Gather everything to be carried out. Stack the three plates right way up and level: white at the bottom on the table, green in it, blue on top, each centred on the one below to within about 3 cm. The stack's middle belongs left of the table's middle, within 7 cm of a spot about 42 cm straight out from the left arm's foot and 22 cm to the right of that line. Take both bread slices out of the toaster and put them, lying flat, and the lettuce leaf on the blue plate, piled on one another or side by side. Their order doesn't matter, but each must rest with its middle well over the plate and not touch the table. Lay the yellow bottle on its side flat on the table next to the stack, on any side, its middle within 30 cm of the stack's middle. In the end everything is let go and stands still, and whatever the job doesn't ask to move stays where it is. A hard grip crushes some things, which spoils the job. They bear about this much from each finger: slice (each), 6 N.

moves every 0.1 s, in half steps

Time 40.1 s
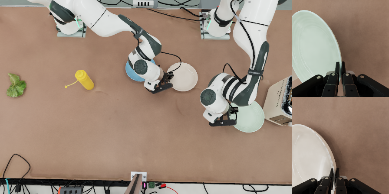C572 R536757361547586518415550483007e419650413 L618746303560580499420560503007e608625400

R508520498
R508518498
R508514498
R508508498
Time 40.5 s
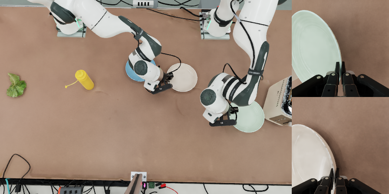C572 R536759360547586518415550483007e419651412 L618746303560580499420560503007e608625400

R508504498
R508502498
R506502500
R504504500
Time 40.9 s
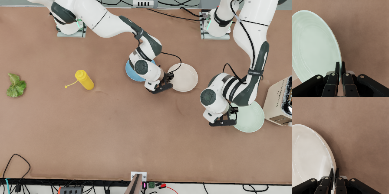C572 R537759360547586517415550483007e419651413 L618746303560580499420560503007e608625400

R500504498
R498504498
R498502496
hold
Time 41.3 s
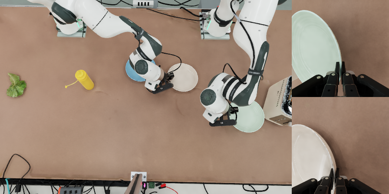C572 R537760360547586517415550481007e420652413 L618746303560580499420560503007e608625400

hold
hold
hold
hold
hold
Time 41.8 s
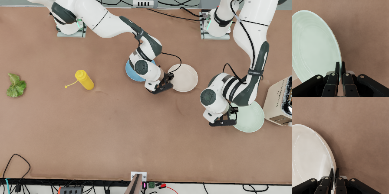C572 R537760360547586517415550481007e420652413 L618746303560580499420560503007e608625400

R496496502500500502529 L476490517498498500493
R492492500500500502529 L453482535498496500494
R488490498502500502529 L433476550498494500494
R484486498502500502517 L420468564500494500494
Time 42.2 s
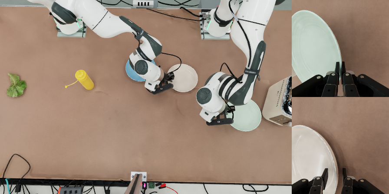C572 R537760359548587516415550481034e420652413 L613745305560580498420560500007e607624400

R478486499 L416462574502492502493
R474484499 L420458578502492502493
R460458499 L424458580502492502493
R448432497 L428462580500492502493
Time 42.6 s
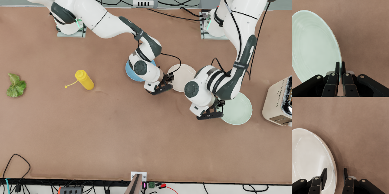C572 R536758357548586515415550481036e419651412 L600741313560580500420560498007e603622404

R438412499 L430466580500492504494
R414418514504494500488 L430468580502492504494
R395434531504492500488 L430470580502490502493
R379458547506490498489 L428472580502490502493
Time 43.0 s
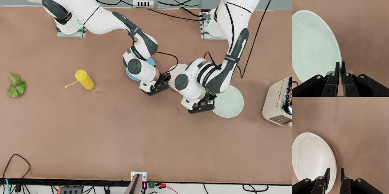C572 R529749354548586515416551478024e413642412 L588738322559580502420559494007e600620408

R371474555508490496500 L426476580500492502494
R371482557506490496500 L426480578500492502494
R371486555504490496500 L426484578502492502494
R373484555504490494500 L428486578502492502493
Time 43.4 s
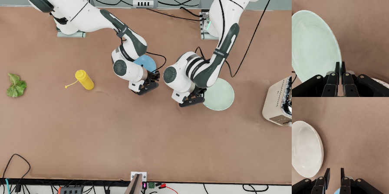C572 R514748357549585520419553474024e404632410 L576737331559581504420559491007e596619410

R377482557502490494500 L430488576502492502493
R377480555502490494500 L428492574500490502493
R377480555502492496500 L426494572500490502493
R377480555502492496500 L426496570502490502493
